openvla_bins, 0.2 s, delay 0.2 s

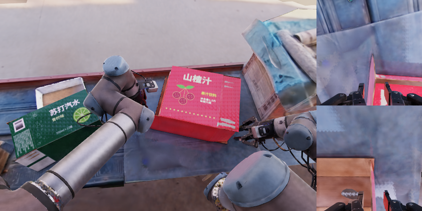R 354 131 921, -64 25 73, -21 85 -48, 37. L -61 26 908, 26 50 82, 15 -87 48, 37. Camera 995, 0 -48 -87

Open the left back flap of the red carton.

128 122 121 127 130 127 66 129 123 132 127 135 127 78
